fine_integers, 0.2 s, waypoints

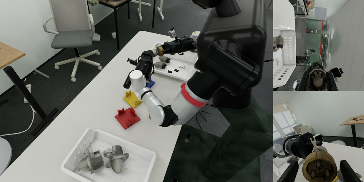R 305 -168 323, 68 73 -2, 69 -65 -31, 77. L 354 -109 312, 17 -98 6, 7 7 100, 28. Camera 41 691 913, 31 -61 -73, -89 -45 0
30452,-16759,32290,-17715,-4552,-15093,7744,35374,-10863,31233,15021,1866,698,2779

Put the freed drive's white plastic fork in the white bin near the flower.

30830,-16343,33531,-18242,-5664,-15183,7762,35375,-10861,31209,15008,1862,688,0
